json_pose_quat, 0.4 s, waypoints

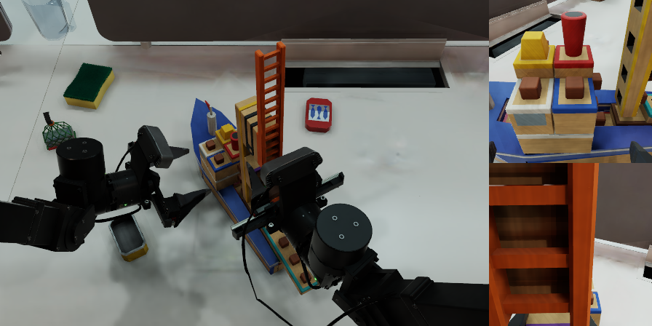R 367 -22 182, 86 50 -6, 50 -86 3, 31. L 410 89 97, 47 -84 -26, -87 -49 0, 88. Camera -3 -8 719, 57 2 -82, 3 -100 0
{"right": {"position": [0.367, -0.022, 0.182], "rotation": [0.170, -0.699, -0.198, -0.666], "gripper": 0.031}, "left": {"position": [0.410, 0.089, 0.097], "rotation": [0.308, 0.685, -0.402, 0.524], "gripper": 0.088}}

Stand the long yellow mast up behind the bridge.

{"right": {"position": [0.374, -0.019, 0.182], "rotation": [0.181, -0.682, -0.179, -0.685], "gripper": 0.000}, "left": {"gripper": 0.089}}
